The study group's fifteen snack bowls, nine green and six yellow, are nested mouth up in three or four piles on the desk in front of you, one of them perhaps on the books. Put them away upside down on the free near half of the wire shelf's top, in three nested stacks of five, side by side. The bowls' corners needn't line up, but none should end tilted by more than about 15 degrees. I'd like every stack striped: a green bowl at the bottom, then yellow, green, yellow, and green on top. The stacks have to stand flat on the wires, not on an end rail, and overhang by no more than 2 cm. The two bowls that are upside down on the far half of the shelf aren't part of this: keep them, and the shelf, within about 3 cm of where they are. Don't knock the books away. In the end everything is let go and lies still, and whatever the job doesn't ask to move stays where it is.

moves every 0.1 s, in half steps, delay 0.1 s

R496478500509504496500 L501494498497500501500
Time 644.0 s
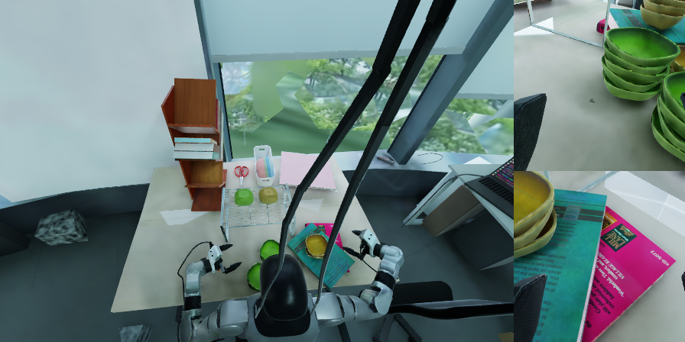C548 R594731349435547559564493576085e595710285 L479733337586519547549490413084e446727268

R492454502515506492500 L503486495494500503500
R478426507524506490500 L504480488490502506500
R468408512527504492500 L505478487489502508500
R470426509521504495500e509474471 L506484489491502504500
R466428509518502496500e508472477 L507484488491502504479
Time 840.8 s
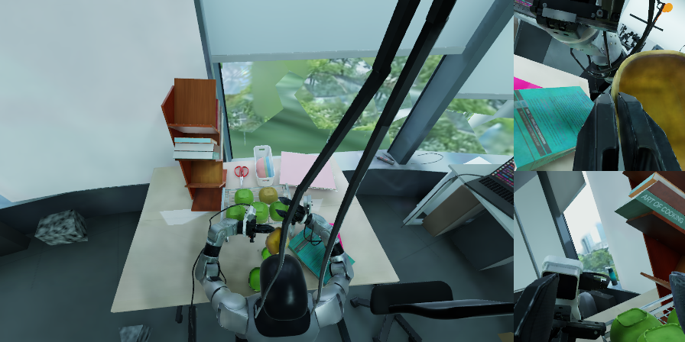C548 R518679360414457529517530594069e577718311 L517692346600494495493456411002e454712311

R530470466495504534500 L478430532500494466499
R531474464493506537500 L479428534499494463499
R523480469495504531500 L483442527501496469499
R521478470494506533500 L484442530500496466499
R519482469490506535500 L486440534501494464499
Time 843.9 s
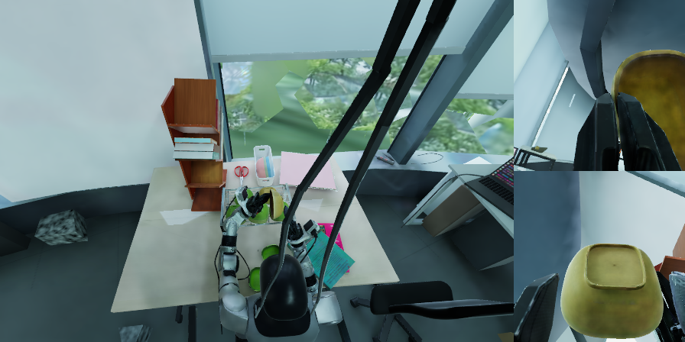C548 R523665346469416545495549587069e552738298 L512662362568427504473470409002e471715318

R483464527496492498500
R486470526496492495500
R488472526497494496500
R491478520496494498500
R493480517497494501500
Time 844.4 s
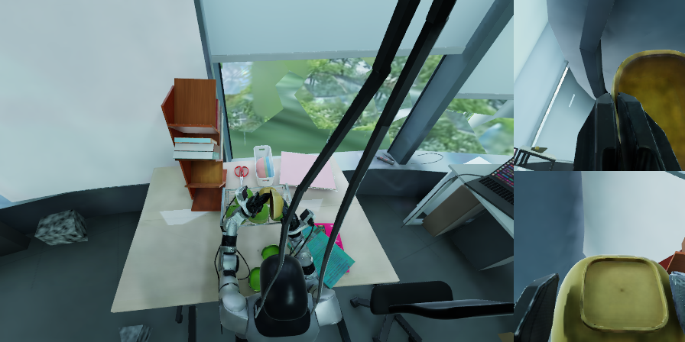C548 R519658351464418544492550586069e551734307 L512662362568427504473470408002e471715319

R497488510498496499460
R499492506500498500460
R499494502500498500460
R496496500500496500460 L504504500
R496496498500496500460 L503504499
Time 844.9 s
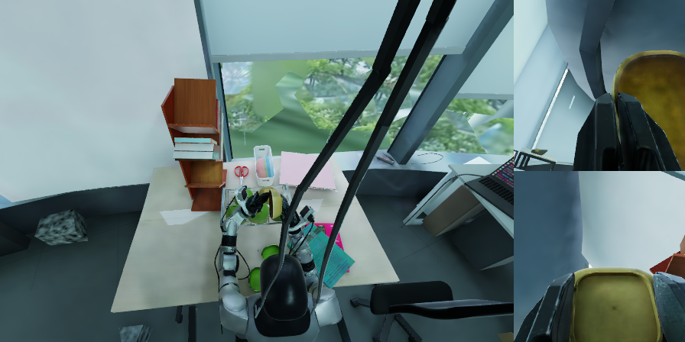C548 R520657352465418545492551586049e551732309 L511661362567426504473471408002e471715319

R495494497500496500460
R495494497
R496496498
R497498496
hold
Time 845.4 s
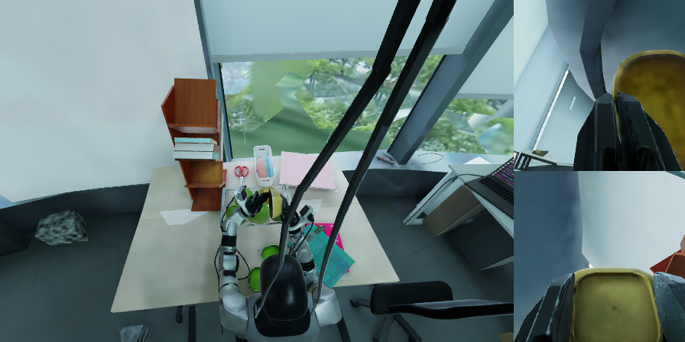C548 R519656353464418545491551585049e551732309 L511661362567426504474471408002e470715318

hold
R501498498 L500502500499500502528
R505498498 L497502501499500502528
R514502503500502500490 L491506500501498503520
R525506509498506499490 L480504499504496505500
R530512516492512489490 L481510490510494515500
